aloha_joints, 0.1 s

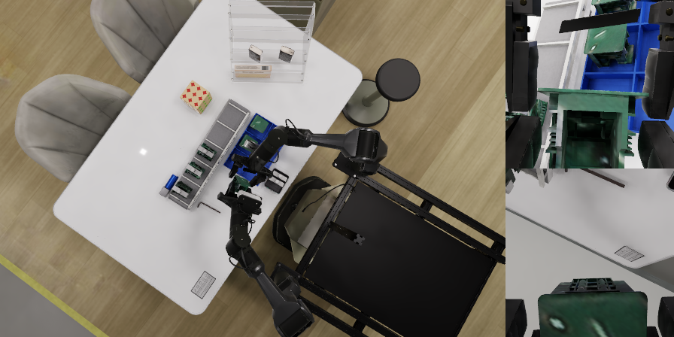R joints 23 108 -85 63 49 61, 366 37 193, 12 83 -54, -89 -15 -43, 69. L joints -20 92 -70 -45 44 95, 352 71 209, 42 -63 -65, -89 -15 -43, 50. Camera 326 31 1187, 3 -4 -100, -83 -56 0
[-0.349, 1.606, -1.229, -0.777, 0.767, 1.651, 0.56, 0.395, 1.890, -1.482, 1.107, 0.858, 1.060, 0.77]

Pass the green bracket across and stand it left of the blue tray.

[-0.352, 1.596, -1.237, -0.801, 0.752, 1.657, 0.39, 0.374, 1.866, -1.471, 1.096, 0.889, 1.059, 0.78]
